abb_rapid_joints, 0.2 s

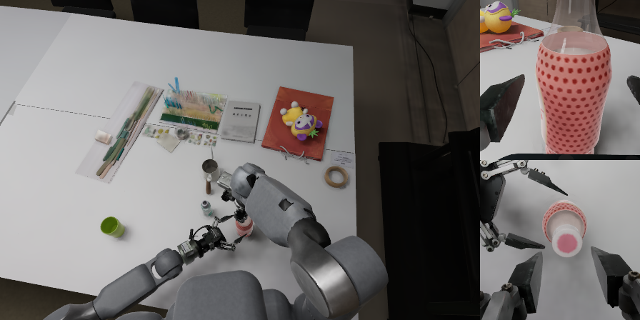R joints -74 -92 51 114 133 -41 -33, 348 -70 240, 1 3 -100, 83 -56 0, 46. L joints 46 -31 27 -127 -39 0 4, 343 -50 129, 44 -88 -18, -90 -44 0, 87. Camera 47 -42 1238, 46 -3 -89, -9 -100 -2
T_ROB_R: MoveAbsJ [-73.7,-91.5,51.0,113.6,132.5,-41.3,-32.7], vmax, fine, tool0;
T_ROB_R: g_MoveTo 46.3;
T_ROB_L: MoveAbsJ [45.8,-30.7,27.2,-127.5,-39.2,-0.4,3.8], vmax, fine, tool0;
T_ROB_L: g_MoveTo 86.9;

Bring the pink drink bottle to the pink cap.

T_ROB_R: MoveAbsJ [-73.5,-91.4,51.0,113.8,132.3,-41.2,-32.8], vmax, fine, tool0;
T_ROB_R: g_MoveTo 46.6;
T_ROB_L: MoveAbsJ [45.9,-30.4,27.1,-127.6,-39.4,-0.6,3.8], vmax, fine, tool0;
T_ROB_L: g_MoveTo 87.9;
